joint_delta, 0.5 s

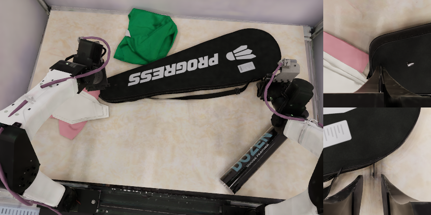R joints -9 112 51 30 -11 -7, 478 -352 31, 85 6 -52, 7 -100 1, 26. L joints -10 109 75 -33 -10 -22, 405 257 54, 40 11 -91, 25 -97 -1, 0. Camera 149 3 776, 25 3 -97, 10 -99 -1

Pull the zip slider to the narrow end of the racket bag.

R505506504511514515499 L505510473529502502500
